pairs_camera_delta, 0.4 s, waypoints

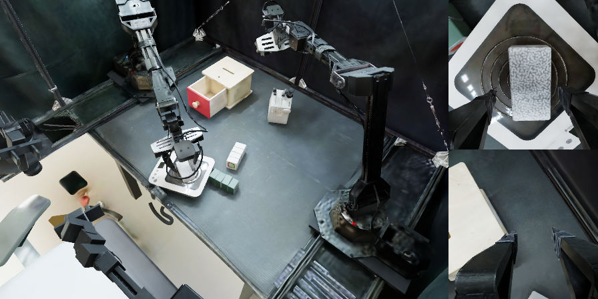R 159 -364 1078, -23 -4 97, 94 -26 21, 31. L -124 49 907, 12 78 61, -89 35 -27, 55. Camera 794, 1 -63 -77

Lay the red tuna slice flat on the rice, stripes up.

R: rotation rx=-0.1 ry=+0.0 rz=+0.0 grip=-1 | L: position x=-6 y=-48 z=-4 rotation rx=+0.0 ry=-0.9 rz=-0.9 grip=+1
